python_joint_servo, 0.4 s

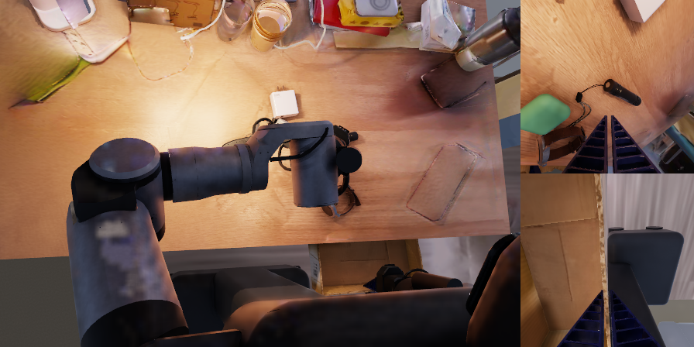R joints 41 -36 25 -118 -12 53 23, -10 -254 -75, 3 0 -100, -100 0 -3, 10. L joints -53 22 -71 -99 36 60 -54, 296 -122 58, 23 -42 -88, 79 -45 42, 7. Camera 157 211 862, 12 -22 -97, -4 -98 22
right.servo_j([0.714, -0.625, 0.432, -2.052, -0.213, 0.919, 0.403])
right.gripper.move(0.010)
left.servo_j([-0.916, 0.392, -1.240, -1.723, 0.623, 1.052, -0.935])
left.gripper.move(0.007)

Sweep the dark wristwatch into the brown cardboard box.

right.gripper.move(0.000)
left.servo_j([-1.029, 0.389, -1.342, -1.749, 0.642, 1.038, -0.564])
left.gripper.move(0.008)
